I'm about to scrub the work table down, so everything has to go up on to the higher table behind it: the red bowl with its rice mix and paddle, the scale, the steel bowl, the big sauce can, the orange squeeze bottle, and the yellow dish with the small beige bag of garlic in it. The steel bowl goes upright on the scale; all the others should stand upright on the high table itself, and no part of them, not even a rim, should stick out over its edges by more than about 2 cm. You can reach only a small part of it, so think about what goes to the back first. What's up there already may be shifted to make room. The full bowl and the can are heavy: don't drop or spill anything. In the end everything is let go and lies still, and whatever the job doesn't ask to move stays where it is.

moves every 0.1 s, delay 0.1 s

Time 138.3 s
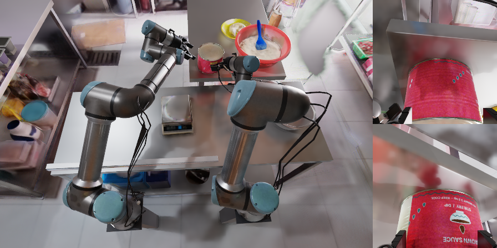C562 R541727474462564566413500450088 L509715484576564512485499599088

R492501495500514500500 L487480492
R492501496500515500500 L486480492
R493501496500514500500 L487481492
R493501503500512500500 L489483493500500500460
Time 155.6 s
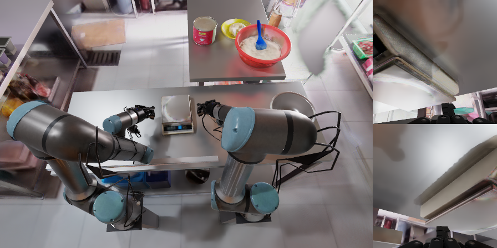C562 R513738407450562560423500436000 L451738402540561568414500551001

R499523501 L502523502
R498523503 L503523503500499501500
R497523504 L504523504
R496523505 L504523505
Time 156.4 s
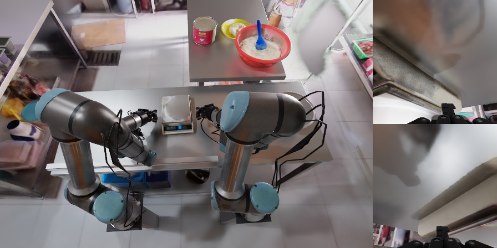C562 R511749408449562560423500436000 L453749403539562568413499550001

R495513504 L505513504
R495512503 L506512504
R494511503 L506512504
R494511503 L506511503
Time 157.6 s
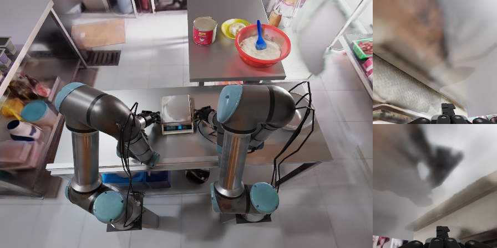C562 R508756409449562560423500436000 L456756405539562568413499550001

R498504502 L502504502
R498504502 L502504501
R498504502 L502504501
R498504502 L502504501
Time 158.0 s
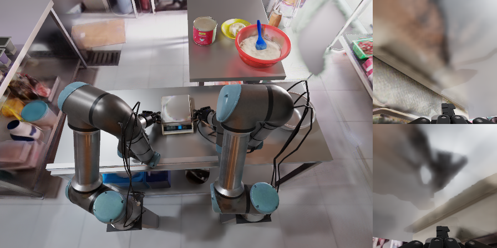C562 R507757410449562560423500436000 L457757406539562568413499550001

R498504502 L502504501
R499503501 L501503501
R498502501 L502502501
R498501501 L503501501
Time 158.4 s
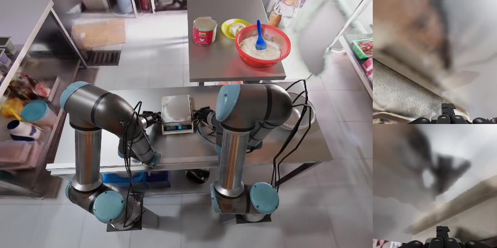C562 R507758410449562560423500436000 L457758406539562568413499550001

R497501501 L503500501
R496500501 L504500501
R496500501 L504500501
R497500501 L504500501
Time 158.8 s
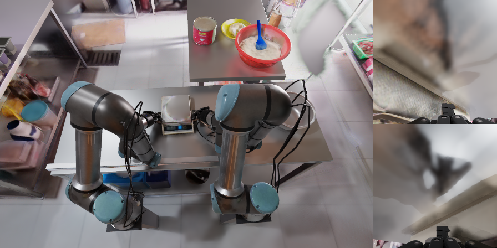C562 R506758410449562560423500436000 L458758406539562568413499550001

R498500500 L503500500
R498500500 L503500500
R498500500 L503500500
R498500500 L503500500
R498500500 L503500500
R498500500 L503500500
R498500500 L503500500
R497500500 L503500500
R497500500 L503499500
R497500500 L503499499
R497500499 L503499499
R497498499 L503498499
R498497499 L503497499
R498496499 L503495499
R498494499 L503494499
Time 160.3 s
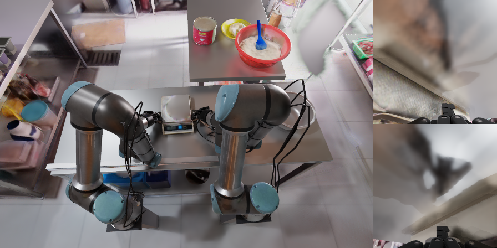C562 R506758410450562560423500436000 L458758406538562568413499549000

R498492499 L503491499
R498490499 L503490499
R498487499 L503487499
R497485499 L503484500
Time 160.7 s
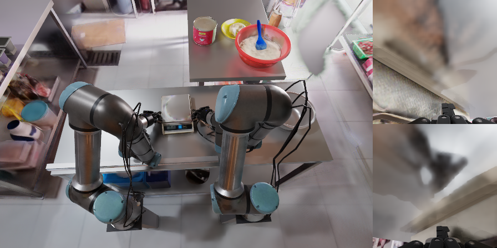C562 R506757410450562560423500436000 L458757406538562568413499549000

R501476501 L506475502
R505468503501501501500 L510467504
R517460508 L522460512500503499500
R528455512501503501500 L533454519500504499500
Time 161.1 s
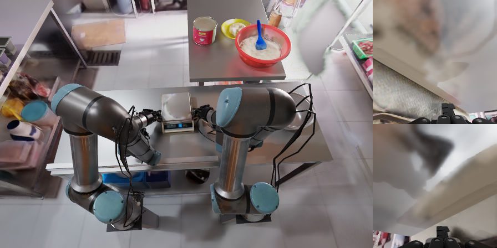C562 R507751411450562561423500437000 L459751407538562568413499550000

R541451518500504501500 L546449527500505499500
R551447523500505500500 L557445533500506499500
R545456523500504500500 L551454531501506499500
R536465521500503500500 L542463527501505499500
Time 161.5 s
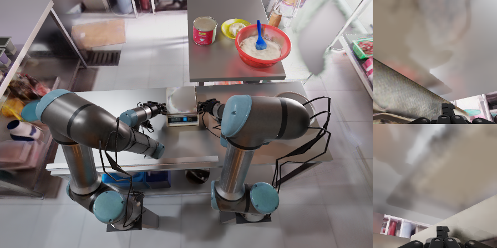C562 R518740415453562563420500440000 L469740413541562566415499553000

R526475518500503501500 L532473523501504499500
R519481516 L525480520501503499500
R516485516 L521484519
R514486515501501501500 L520485518500503500500
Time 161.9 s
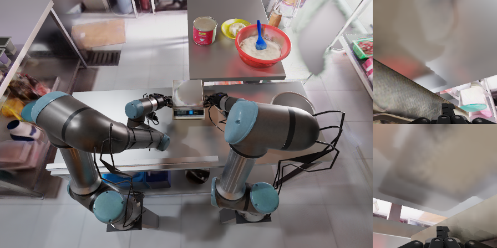C562 R524735419454562564419500442000 L475735419543562566416499555000

R513487515 L519487518
R513487515501501500500 L519488517
R511489516 L517489518500503499500
R510490517500502500500 L516491519
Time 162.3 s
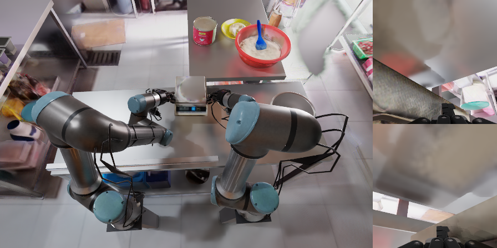C562 R528732423455562565418500443000 L479731424544562565417499556000

R509491518 L515492520500503499500
R508492519 L514492521500503499500
R508493519500502501500 L514493522500503499500
R508494519 L514493522500503499500
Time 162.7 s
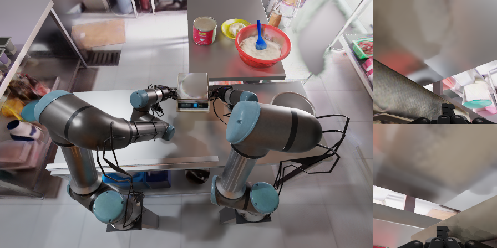C562 R531730428456562565417500444000 L482730429545562564418499558000

R508494519 L514493522
R508494519500502501500 L514493522500503500500
R505495516 L512494517
R505495516 L511494518
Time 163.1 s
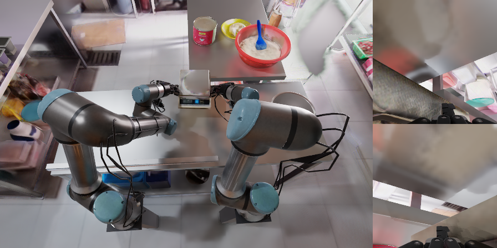C562 R533729432457562566416500446000 L484729434546562564419499559000

R504496517 L511495518500503499500
R504496518500501501500 L511495520
R504496519 L511496521500503499500
R504496520500501501500 L511496522
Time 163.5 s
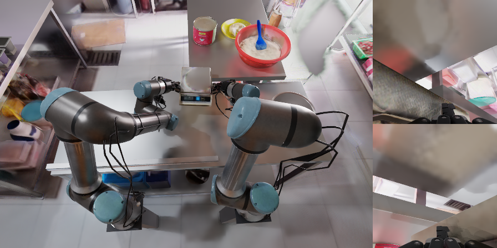C562 R535728436458562567415500447000 L486728439547562563420499560000

R504496520500501501500 L511496522
R505497520500502501500 L511496523500503499500
R505497520 L512496523500503499500
R503497517 L510496518
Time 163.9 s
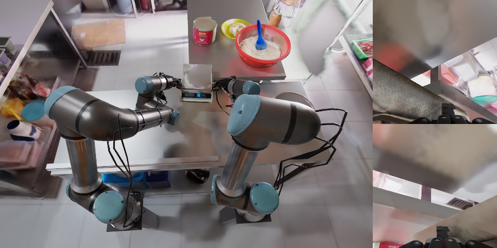C562 R536728440459562567415500448000 L488728444547562562421499561000

R503498517 L510496519
R502498518500501500500 L509497519500503500500
R502498519 L509497520
R502498520500501500500 L509498522500503500500
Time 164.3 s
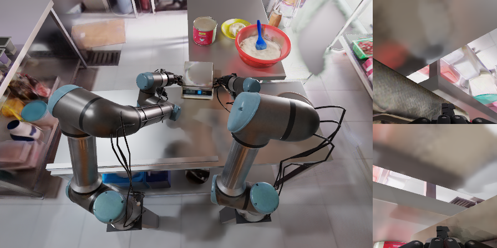C562 R538727445460562568414500449000 L489727449549562561422499562000

R502498520500501500500 L509498523
R502498521501502501500 L509498523500503499500
R502499521 L509498523501503499500
R502499521 L509498523501503499500
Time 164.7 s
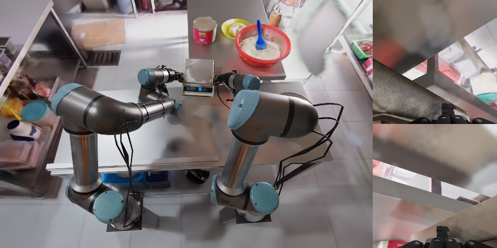C562 R539727449461562568413500451000 L491727454549562561423499563000

R501498518 L508498519
R500498518500501501500 L508498519
R500499518 L508498520500502499500
R500499519 L508498521
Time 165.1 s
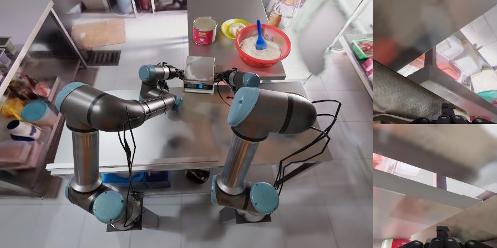C562 R540727455462561569412500452000 L492727460550562560424499565000

R501499520500501500500 L509498522500503499500
R501499521 L509498523500503499500
R501499521500502500500 L509499523500503500500
R501499521 L509499523500503500500
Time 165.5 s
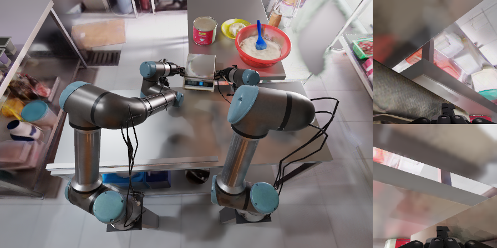C562 R541727459463562570412500453000 L493727465551562560425499566000

R501499521 L509499524500503500500
R500499517 L508499519
R499499518500501501500 L508498519
R499500518 L508499519500503499500
